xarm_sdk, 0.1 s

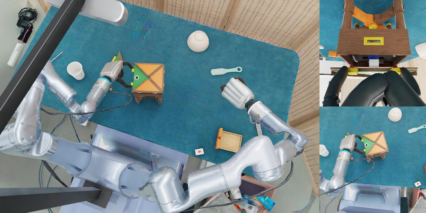R 447 -347 291, 36 -2 -93, 16 99 4, 34, tips -22 89 120, -41 116 146, -39 76 93, -50 75 74, -64 75 60. L 396 85 183, 24 -73 -64, 95 31 0, 80, tips 16 79 138, 32 144 151, 30 72 85, 43 78 70, 57 75 56. Camera 7 -193 1224, 28 10 -95, 34 -94 0
right.set_servo_cartesian([446.8, -346.7, 291.1, 177.8, 20.8, 169.7])
right.set_gripper_position(276)
right.move_thumb(-22.1, 88.7, 120.0)
right.move_index(-41.3, 115.7, 146.0)
right.move_middle(-39.1, 75.8, 92.5)
right.move_ring(-50.4, 75.3, 73.7)
right.move_little(-64.1, 74.9, 59.6)
left.set_servo_cartesian([395.5, 85.4, 183.3, -179.8, 50.2, 108.4])
left.set_gripper_position(638)
left.move_thumb(16.2, 79.0, 137.6)
left.move_index(32.5, 144.5, 151.4)
left.move_middle(29.7, 71.6, 85.2)
left.move_ring(42.6, 78.5, 69.8)
left.move_little(56.5, 74.9, 56.3)

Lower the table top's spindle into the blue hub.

right.set_servo_cartesian([446.6, -346.6, 291.0, 177.8, 20.8, 169.7])
right.set_gripper_position(311)
right.move_thumb(-22.0, 88.9, 119.8)
right.move_index(-41.3, 115.1, 145.9)
left.set_servo_cartesian([394.6, 85.1, 173.5, -179.5, 50.2, 108.5])
left.set_gripper_position(282)
left.move_thumb(16.2, 78.8, 137.8)
left.move_index(32.5, 144.4, 151.5)
left.move_ring(42.5, 78.5, 69.7)
